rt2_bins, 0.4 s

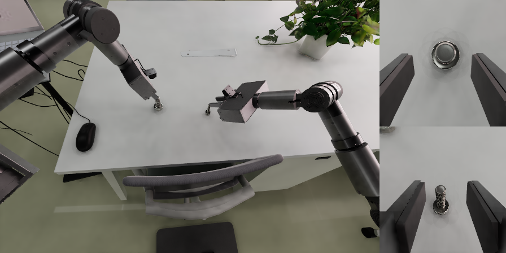R 593 -57 88, 55 53 -65, 70 -71 1, 28. L 642 166 97, 16 -34 -93, -90 -43 0, 37. Camera 207 97 560, 52 -9 -85, -10 -99 5

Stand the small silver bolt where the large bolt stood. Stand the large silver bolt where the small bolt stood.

0 131 130 112 128 128 128 166 128 124 115 128 128 128 136
